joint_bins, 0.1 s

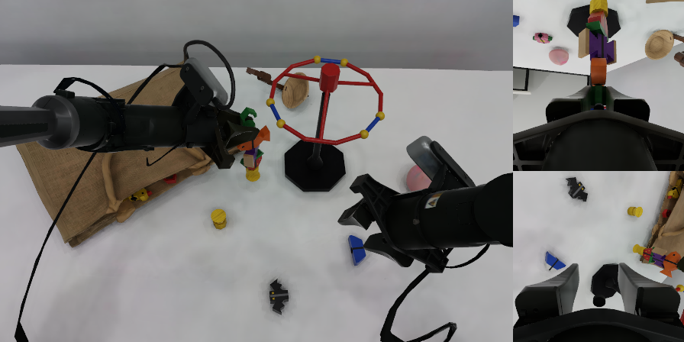R joints 20 78 -40 26 32 42, 241 -116 195, 30 44 -85, 48 70 53, 41. L joints -17 116 -65 83 -40 -51, 417 40 179, 39 -78 -49, 89 45 -2, 18. Camera 4 1 698, 54 4 -84, 3 -100 -2

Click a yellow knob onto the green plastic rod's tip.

128 128 128 128 128 128 110 127 130 126 128 128 128 2
